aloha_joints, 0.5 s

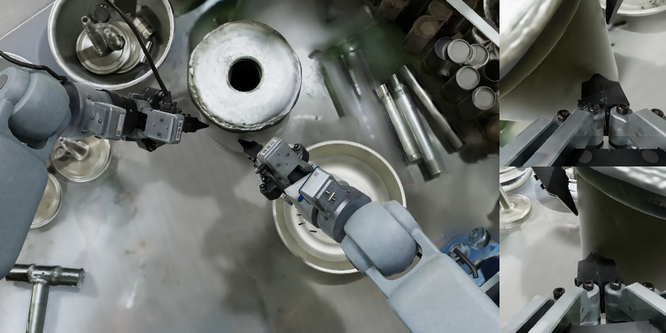R joints -68 62 0 89 12 -13 -12, 450 -65 133, 63 52 -58, 65 -76 3, 0. L joints 28 -70 17 -52 14 -23 62, 488 -10 135, -5 -71 -71, -89 34 -29, 0. Camera 256 -44 1160, 15 -3 -99, -17 -99 0
[0.483, -1.225, 0.291, -0.907, 0.247, -0.408, 1.078, 0.00, -1.180, 1.080, -0.004, 1.546, 0.213, -0.230, -0.216, 0.00]

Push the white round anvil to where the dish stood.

[0.478, -1.249, 0.282, -0.915, 0.251, -0.405, 1.050, 0.00, -1.154, 1.078, 0.016, 1.531, 0.213, -0.223, -0.210, 0.00]
